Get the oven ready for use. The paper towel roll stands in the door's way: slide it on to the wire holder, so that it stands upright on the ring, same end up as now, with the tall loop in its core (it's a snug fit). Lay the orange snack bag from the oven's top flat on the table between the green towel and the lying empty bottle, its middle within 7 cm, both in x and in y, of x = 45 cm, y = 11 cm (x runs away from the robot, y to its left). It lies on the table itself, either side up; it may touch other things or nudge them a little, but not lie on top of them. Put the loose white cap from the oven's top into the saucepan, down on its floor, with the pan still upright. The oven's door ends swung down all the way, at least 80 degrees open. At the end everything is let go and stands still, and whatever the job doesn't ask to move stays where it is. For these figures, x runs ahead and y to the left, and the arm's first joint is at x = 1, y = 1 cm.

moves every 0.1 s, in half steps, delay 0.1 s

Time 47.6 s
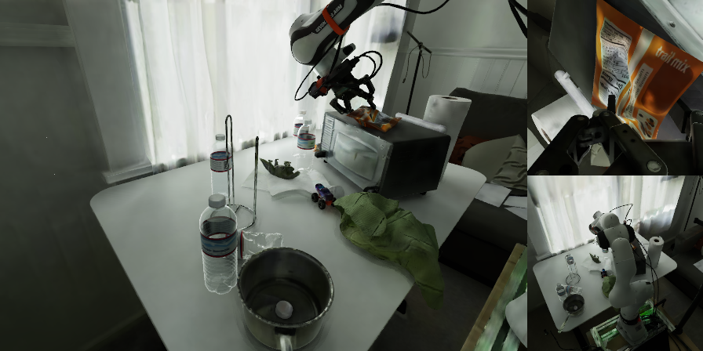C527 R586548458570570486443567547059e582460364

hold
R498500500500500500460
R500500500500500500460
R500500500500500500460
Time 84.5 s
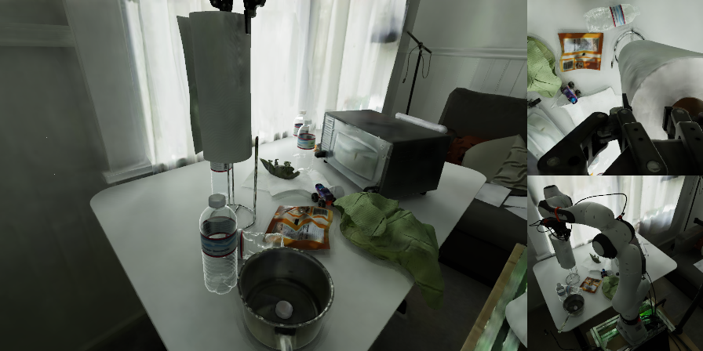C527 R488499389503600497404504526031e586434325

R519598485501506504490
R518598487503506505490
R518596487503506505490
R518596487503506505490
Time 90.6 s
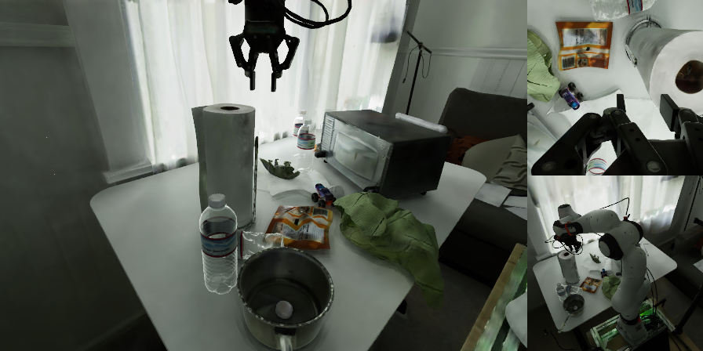C527 R504522393502600500403502523042e596430320

R591500537504478501500
R568500529506482503500
R566498529505482505500
R570498533505480505500
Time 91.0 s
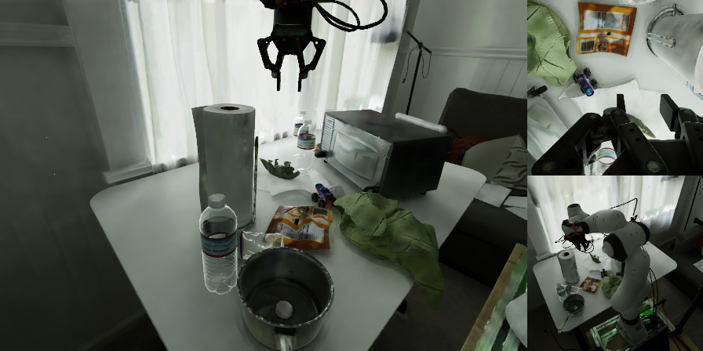C527 R517522397503600501401502516042e602428317

R579498539505480505500
R565498535505482505500
R567498535505482505500
R569498535506480503500
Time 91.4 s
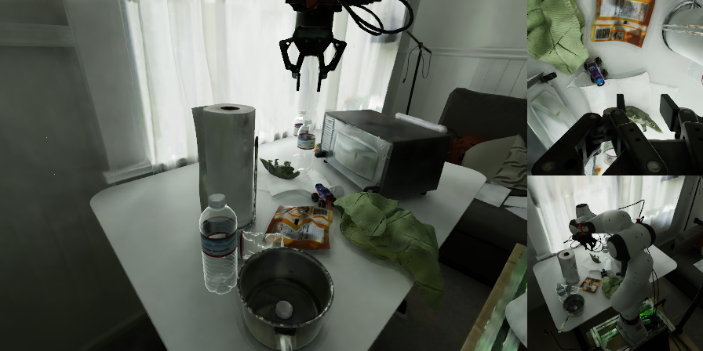C527 R528523402502600503400502509042e607427314

R579498539508480503500
R563496534506482503500
R565496535505482505500
R569494537507482505500
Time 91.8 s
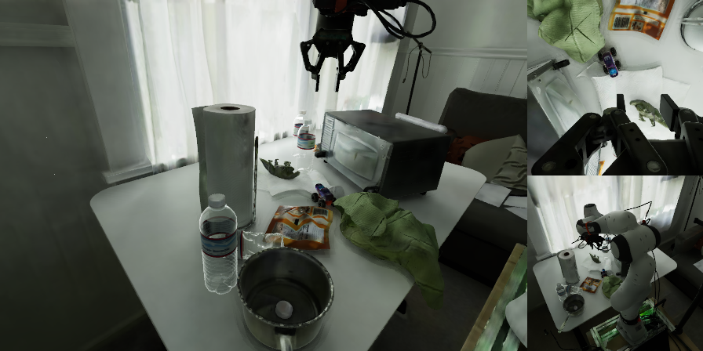C527 R539523406502600504400502502042e612427312

R578496543507480505500
R563496536508482503500
R565494537506482503500
R569494537508480503500
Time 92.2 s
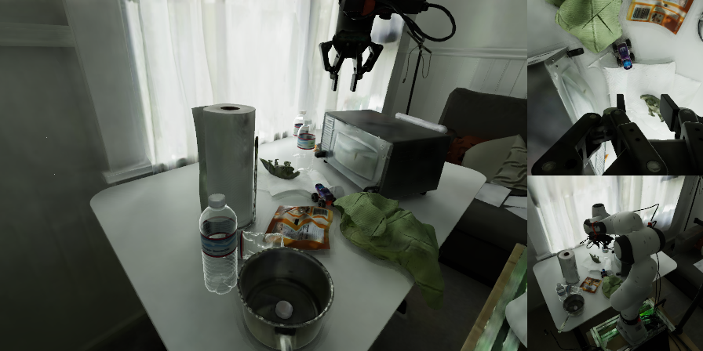C527 R550523410501600506400501495042e615427310

R578496543508480503500
R565496538507484505500
R567496539505482505500
R570496541508480503500
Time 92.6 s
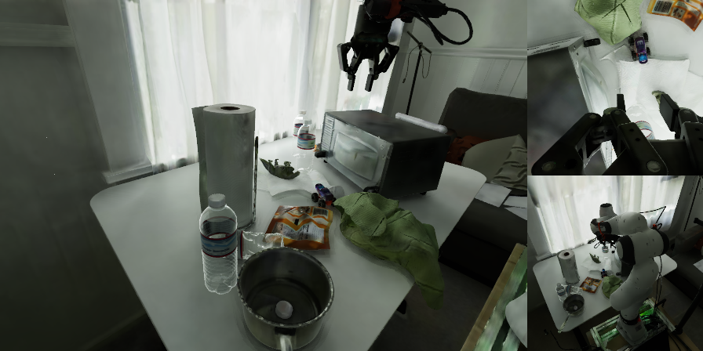C527 R562524414500600508401501489042e618427308

R580496547508480503500
R563496540508484503500
R565498540508482503500
R568500543508480503500
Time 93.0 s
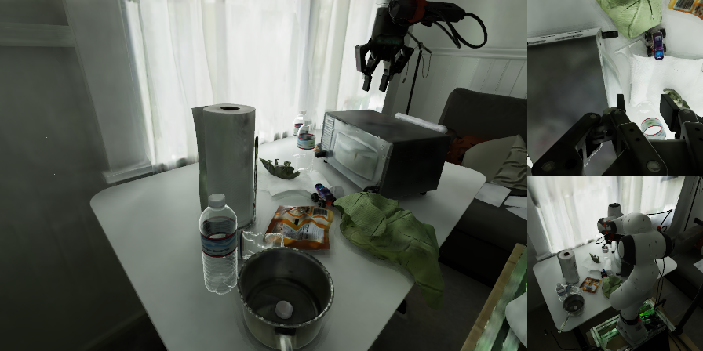C527 R572524419498600509402500482042e621427307

R580502547508478501500
R563500540508484501500
R564502542506486501500
R568504545506486501500
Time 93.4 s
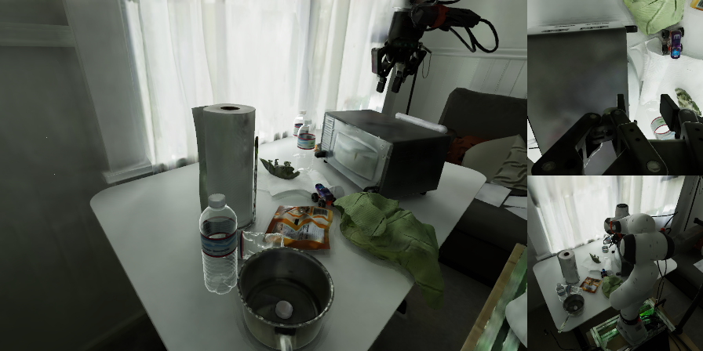C527 R583525423497599510403500475042e622427307

R579506551506486501500
R566506547506488501500
R567512551506492501500
R570516556504494501500
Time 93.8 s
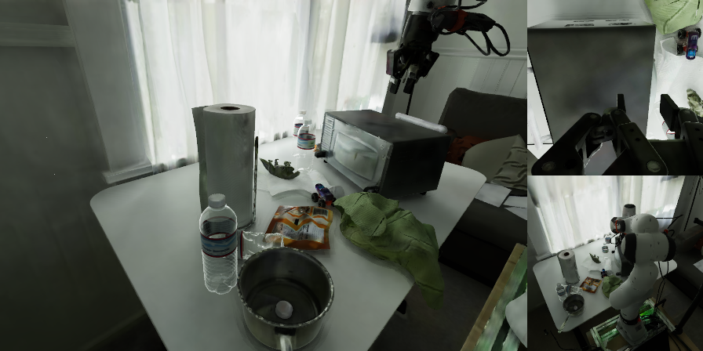C527 R593526427496599512404500471042e623428308

R580520561504496501500
R566516557
R565516563504496501494
R566516567504496501494
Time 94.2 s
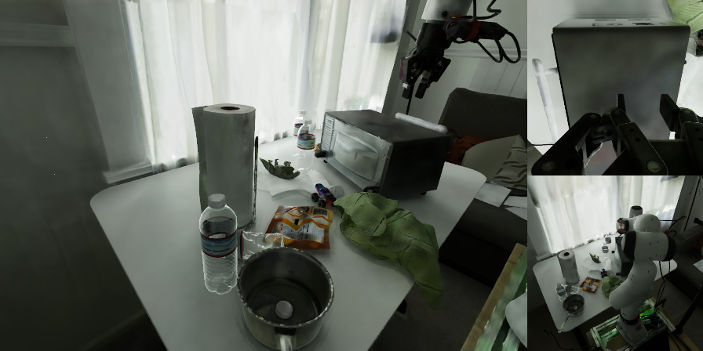C527 R604530430497599512404500470040e623428310

R575518575
R564514569
R566516571
R569518574
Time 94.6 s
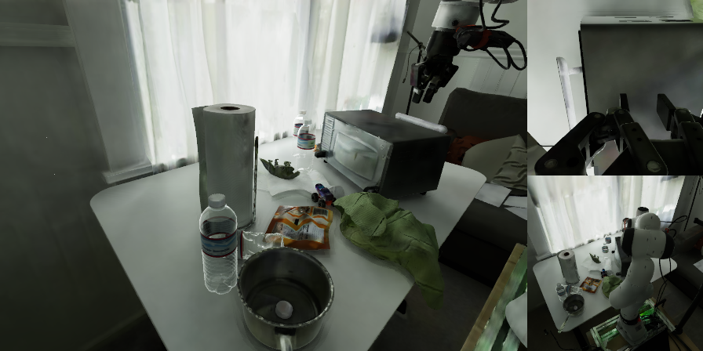C527 R614533435496599512405500470036e621428315

R577522575
R568518569
R562516566
R555510565
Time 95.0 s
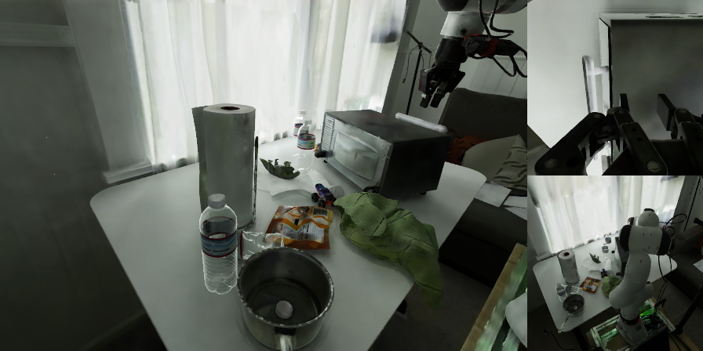C527 R624538440495599512405499470036e618429322

R549508562
R546504558
R540502555
R535500550
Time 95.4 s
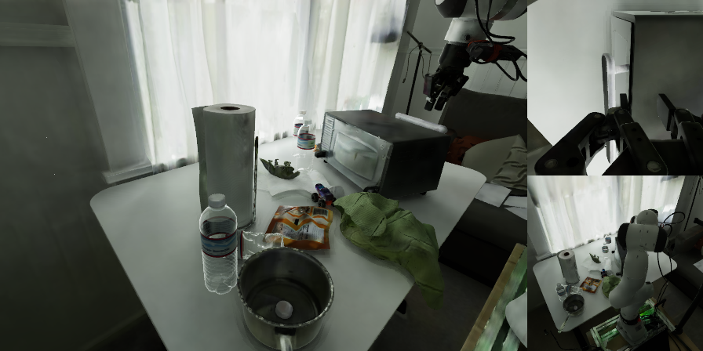C527 R629540443495599511405499470036e616430326

R531498549
R529498547
R527498547
R527498545
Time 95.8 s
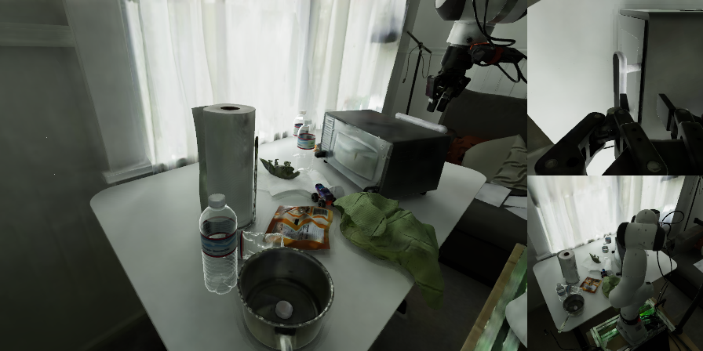C527 R632541445495599511405499470036e615430329

R524496542
R520494540
R514492539
R512490538
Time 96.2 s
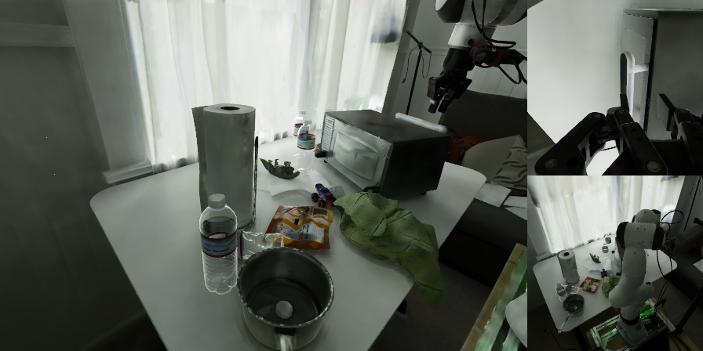C527 R633542446496599511405499470036e614431331

R511490536
R511490536
R511490534
R511490534
R511490534
R511490534
R511490534
R510492530
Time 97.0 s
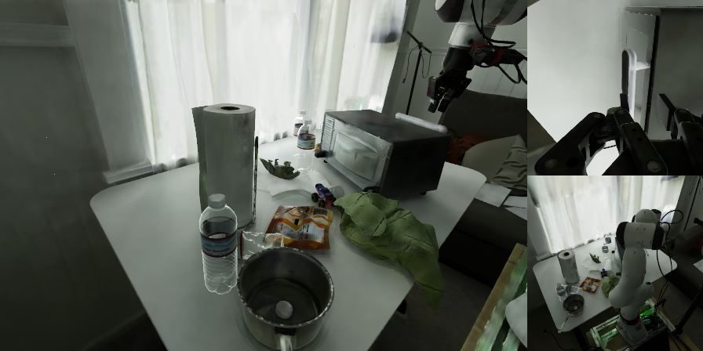C527 R634541447496599512405499470036e614431332

R507496521
R502500512
R499502506
hold
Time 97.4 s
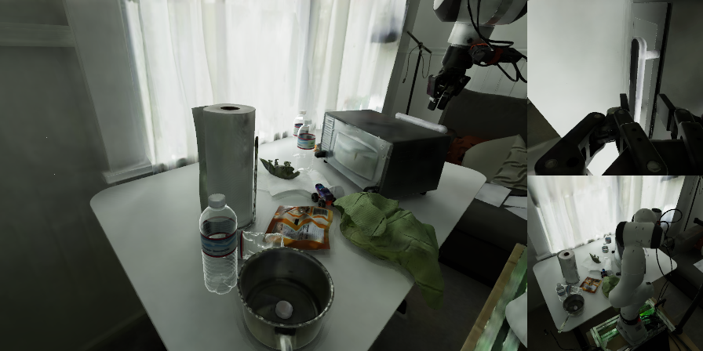C527 R635541450496599513405501469036e613432334

hold
R497498495
R497496495
R497496495
R497498495
R495498495
R495498495
R495498495
R494522499500500502495
R494540501500500502495
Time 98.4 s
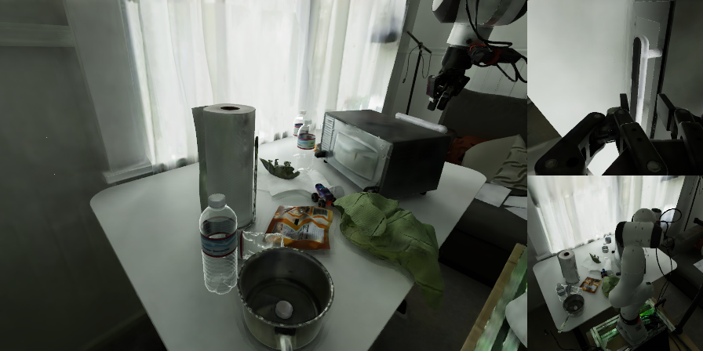C527 R635541451496599513405501469035e612432335

R496552501
R498556502
R496552499
R496544497
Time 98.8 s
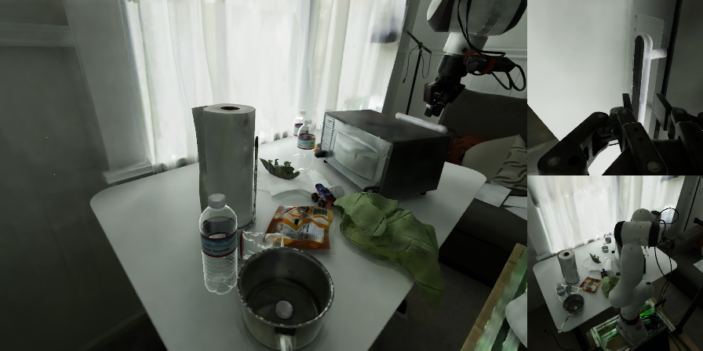C527 R635548452496599513405500469030e610434339

R495532495
R495526493
R495522493
R495522493
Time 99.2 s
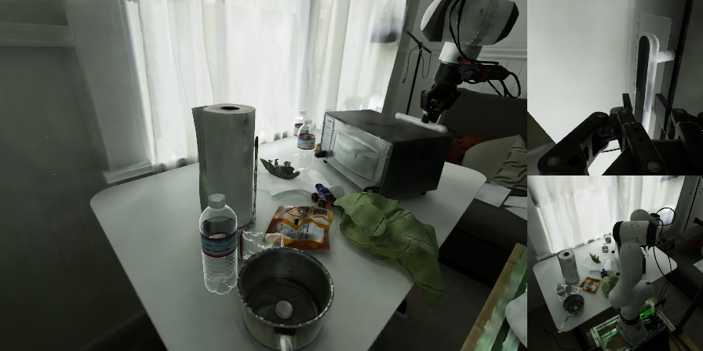C527 R635552453497599513405501469030e608435342

R495524491
R497524491
R497518491
R498512490
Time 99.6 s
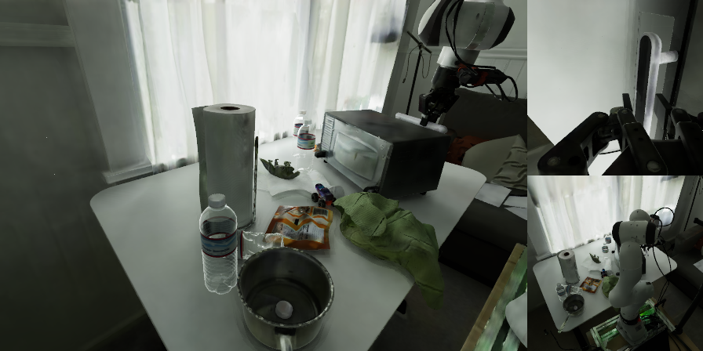C527 R635554453497599513405501469030e607436343

R498508490
R498506490
R496504489
R496504489
R496504489
R496504489
R496504489
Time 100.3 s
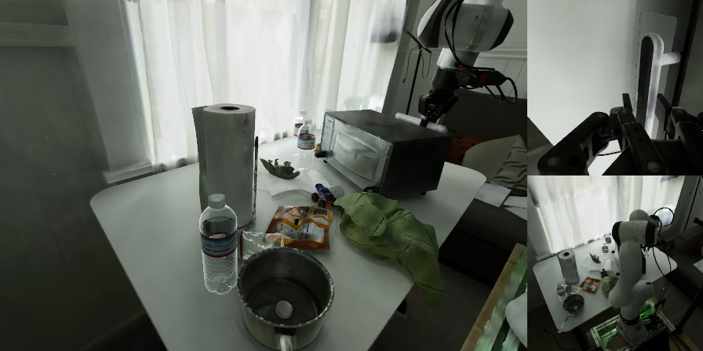C527 R635555453497599513405501469030e607436344

R498504490
R497500491
R497498493
R495494495
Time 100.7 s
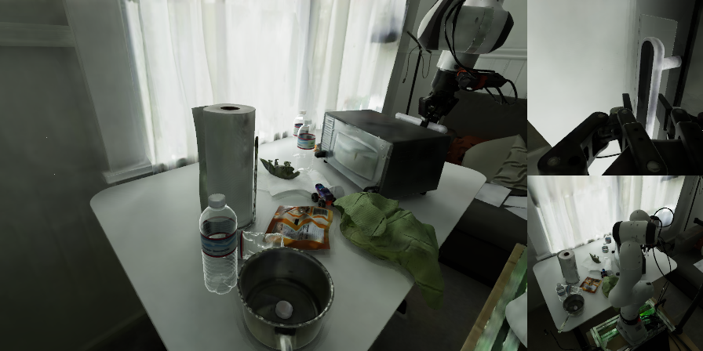C527 R635556453497599513405501469030e608436344

R495494495
R495494495
R497494495
R497494495
R497494495
R497494495
R497494495
R497496495
R524500504500500512500
R552506514500500524500
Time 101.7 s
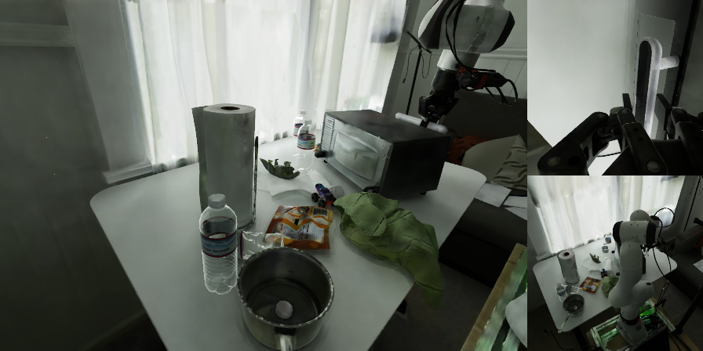C527 R634556453495599514405499469030e609436344

R556508515499500522500
R573516526496500524500
R576526534494500525500
R557530535493498521500
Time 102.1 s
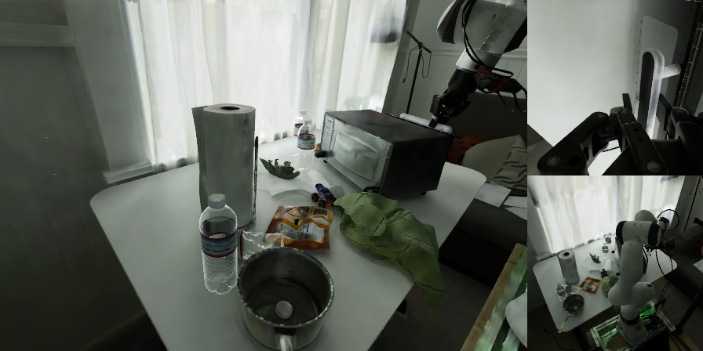C527 R643555453480597516406485470031e613438347

R565542540493498521500
R566552543494498525500
R551546538495498521500
R559556540494498525500
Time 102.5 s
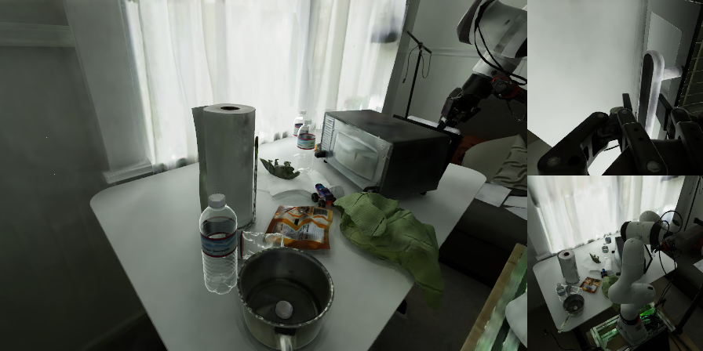C527 R653559456468593516408473471031e618444355

R559562540493500529500
R545554537492498523500
R547566536492498525500
R543576535493498529500
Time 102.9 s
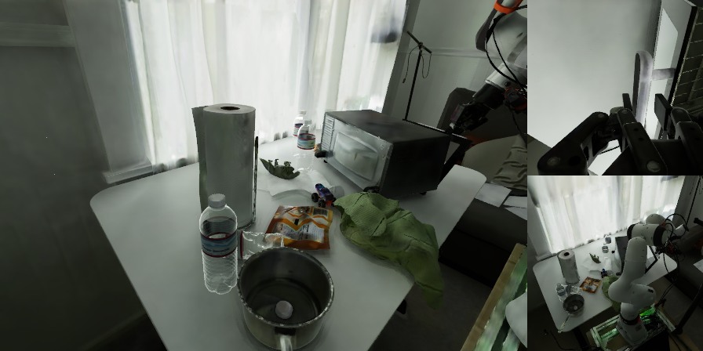C527 R662565458457589516412462473030e626453363

R530566531494498525500
R530578529493498529500
R528586529491498531500
R516574525492498527500
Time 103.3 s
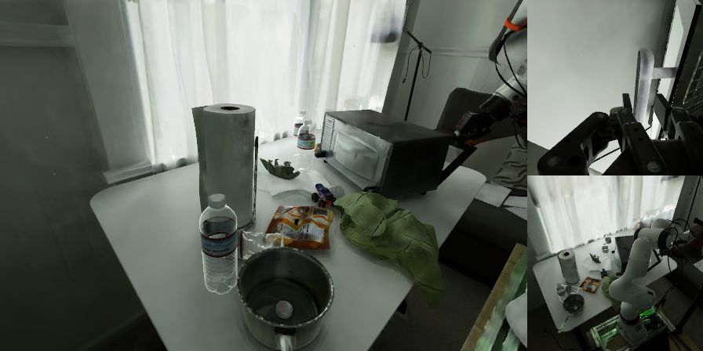C527 R668573461445582517417450474030e635463370

R515582523492498527500
R509582520491498529500
R503578517491496529500
R496564514492496523500
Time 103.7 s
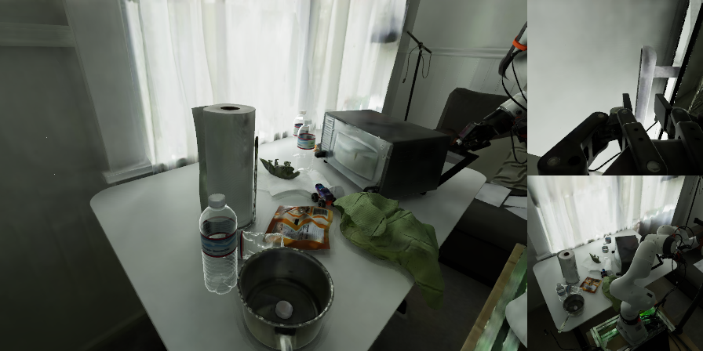C527 R673581463437575518423441476030e644475373

R490558511491496521500
R485550508491496519500
R481544507489496519500
R479542505489498517500
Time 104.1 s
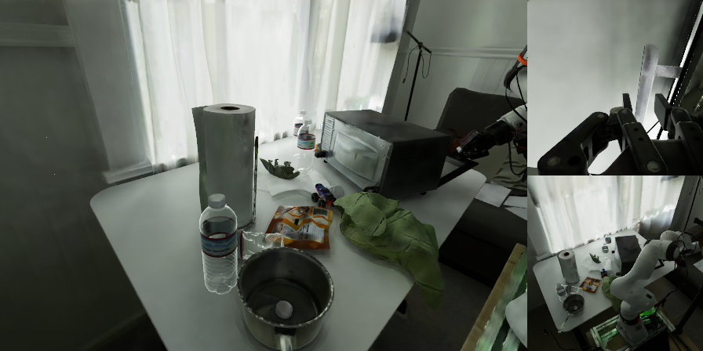C527 R676587464432571519427436476030e650484374

R477540505489498517500
R475538502489498517500
R475534502489498517500
R475534502489498517500
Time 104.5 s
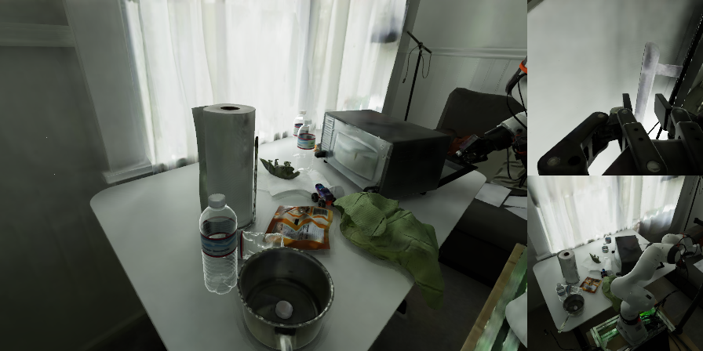C527 R677591465429568519430433476030e653490374

R473530502490498515500
R472526500488498512500
R472520498488496510500
R470516497488496510500
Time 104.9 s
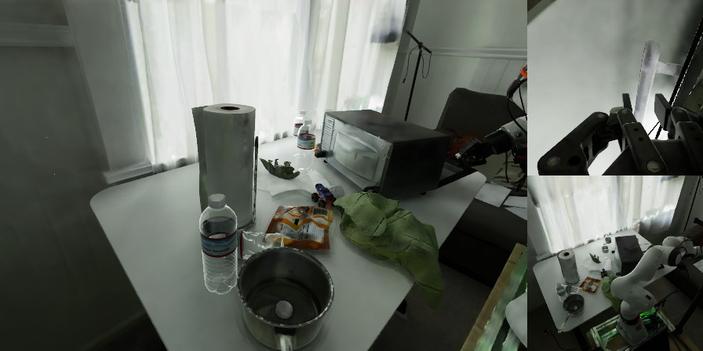C527 R677593465428566520431431477030e655494374

R470514497489496508500
R470514495489496508500
R470514495489496508500
R469514493489496508500
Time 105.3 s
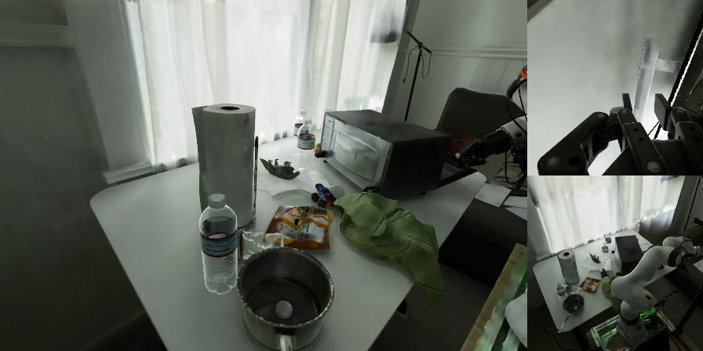C527 R677593466427566519431431476030e655495374

R469516493489496508500
R469518491489496508500
R467518491489496508500
R467518491489496508500
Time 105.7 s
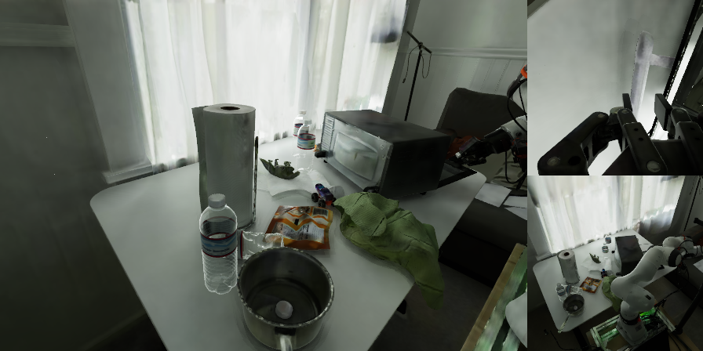C527 R677592466427566520431431476030e655495374

R467520491489496508500
R471520491489498508500
R477522490489498506500
R481522489489498506500
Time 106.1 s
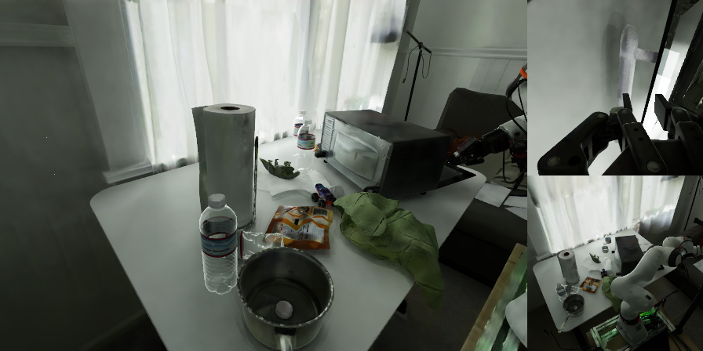C527 R676592466426565519433430476030e655495374

R481522489489498506500
R481524489489498504500
R483524489489498504500
R483524489489498504500
R483524489489498504500
R483524489489498504500
R483524489489498504500
R485522492489498504500
R490516496492498501500
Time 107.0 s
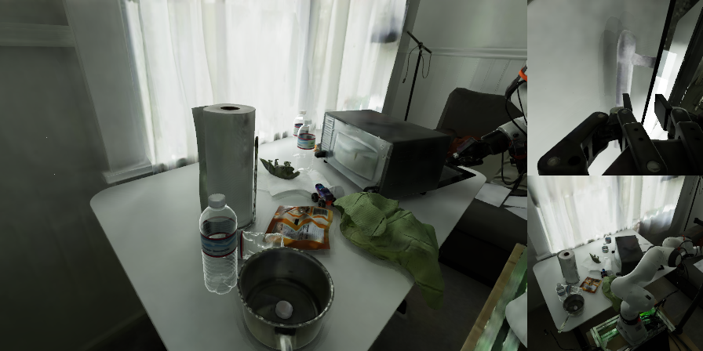C527 R674593465425563517434428478030e655496374

R494512497
R495512495
R495510495
R495510493
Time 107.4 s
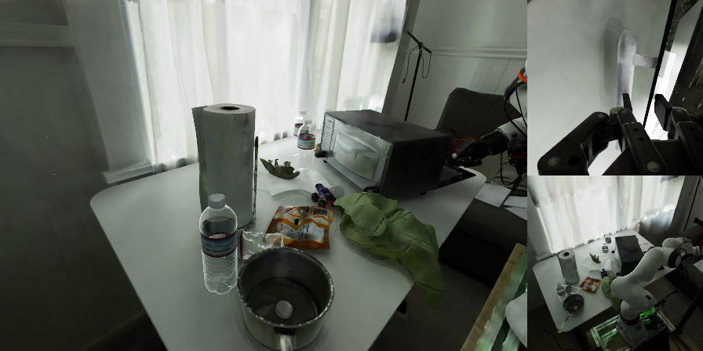C527 R674593466425563517434428478030e655497374

R495510493
R495510493
R495510493
R495510493
R495510493
R495510493
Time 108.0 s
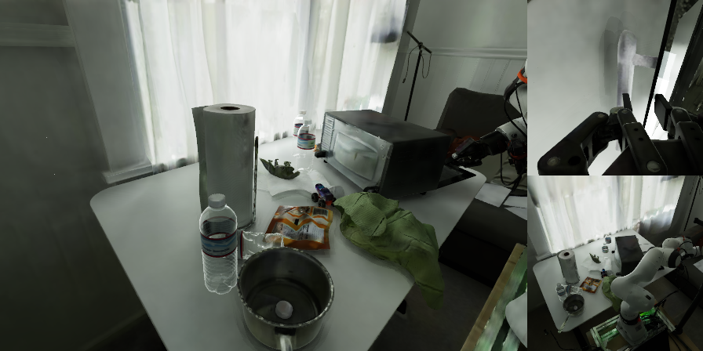C527 R674593466425564516434428478030e655498375

R495510493
R495510493
R495510493
R495510493
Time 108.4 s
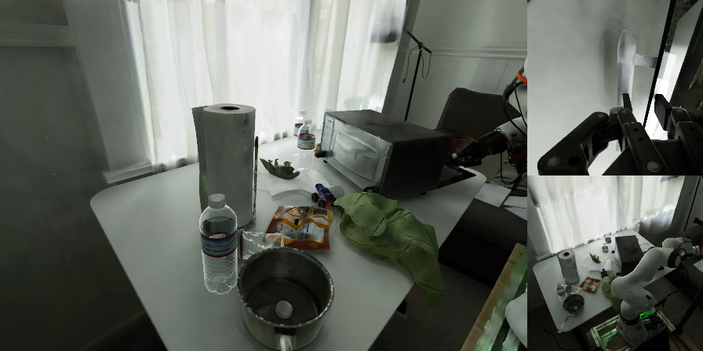C527 R674593466425564516434428479030e655497375

R495510493
R510490489
R526470486
R519442485500498488508
R512418488502496474508
R491392491504494462519
R471374489505494452512
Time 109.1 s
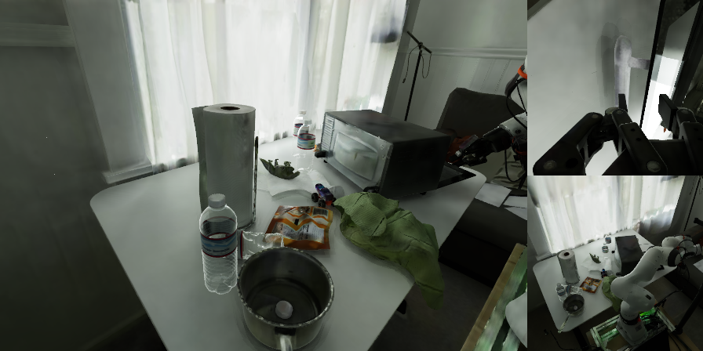C527 R676588465430570513429433479041e651491375

R456366483506494448522
R446368471506494450513
R443372461507494453524
R446378455507496453515
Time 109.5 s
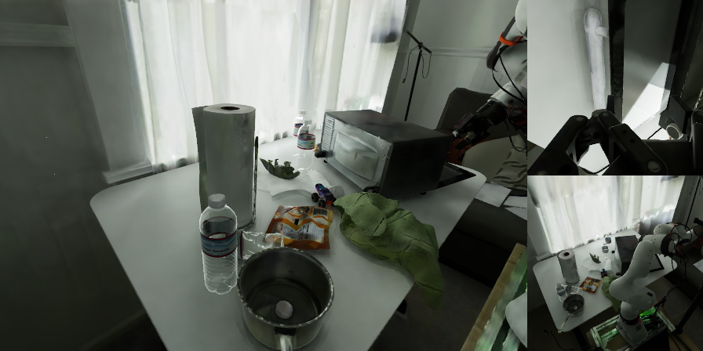C527 R671572467450586510415454474063e636470373

R449382453507496453524
R448384455507496455518
R460414459507498469510
R473446463507500483500
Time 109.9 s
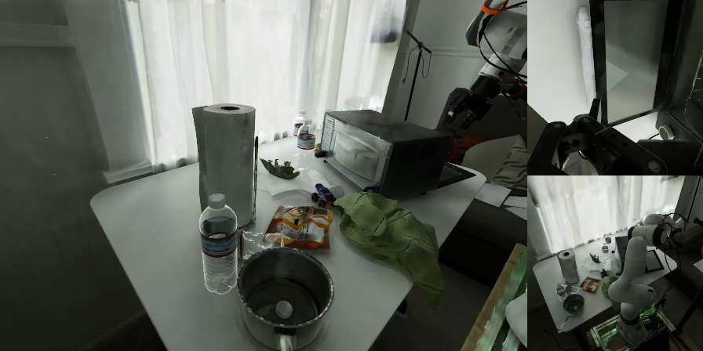C527 R664556465472596509408476470088e623454366

R491474466505502493500
R504490472
R507490479
R502486486
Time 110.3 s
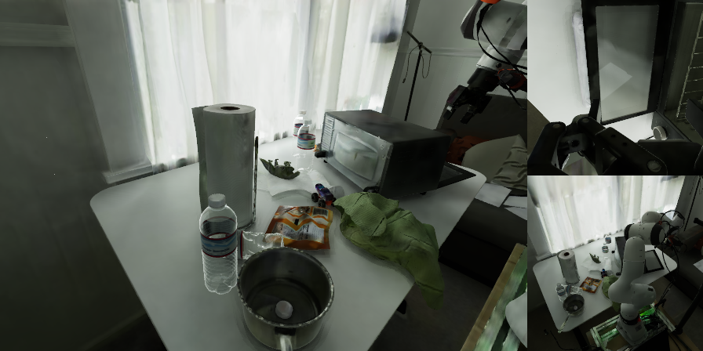C527 R662555462474596509407478470088e619450362

R502482490506500499500
R502482490506500499500
R501480492506500499500
R501480492506500499500
R501480492506500499500
R501480492506500499500
R501480492506500499500
R500482490506500499500
R497486491
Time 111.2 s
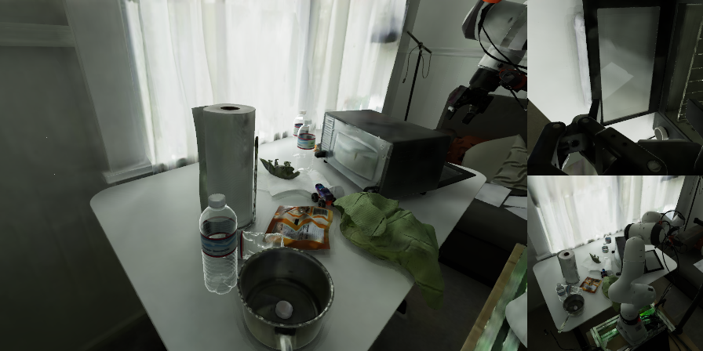C527 R663554462475596511407479471088e620449361

R495492493
R494498497
R496502499
hold
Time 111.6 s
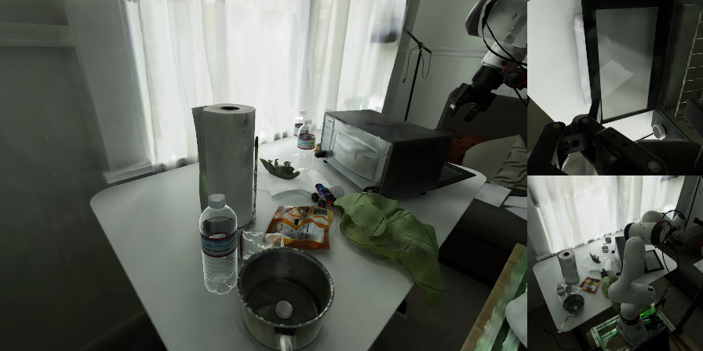C527 R663553461474596512407479471088e620447359

hold
hold
hold
hold
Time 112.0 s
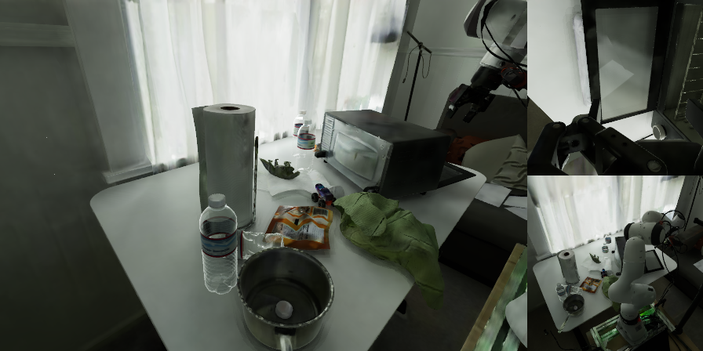C527 R662553461475596512407479471088e619447359

hold
hold
hold
hold
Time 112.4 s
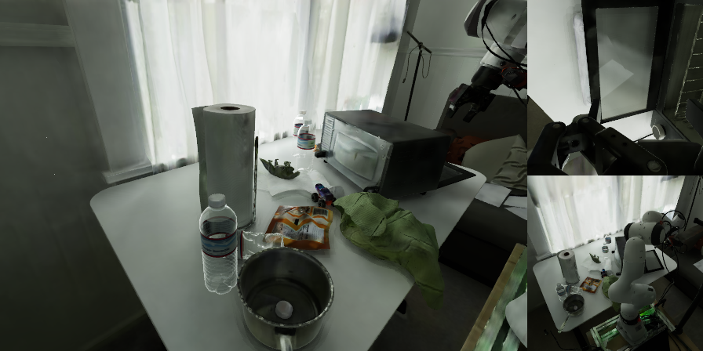C527 R663553461475596512407479470088e620447359

hold
hold
hold
hold
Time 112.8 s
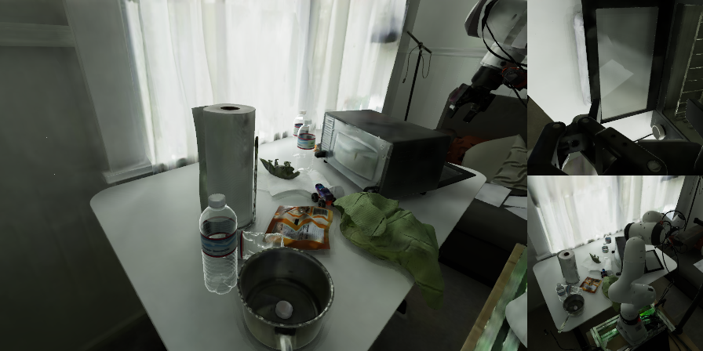C527 R663553461475596512407479470088e620447359

hold
hold
hold
hold
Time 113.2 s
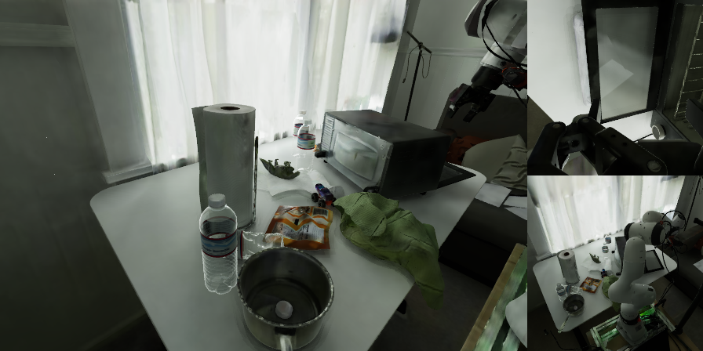C527 R663553461475596512407479470088e620447359

hold
hold
hold
hold
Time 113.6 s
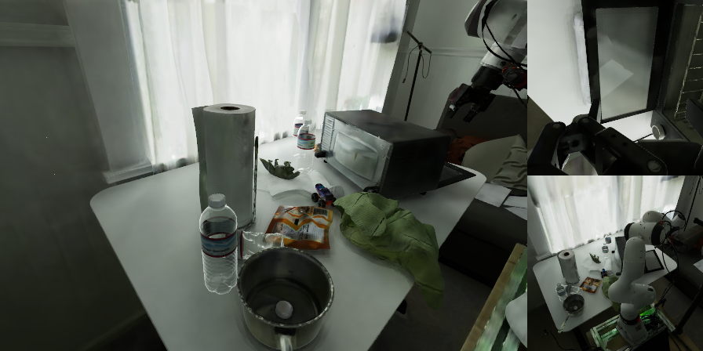C527 R663553461475596512407479470088e620447359

done
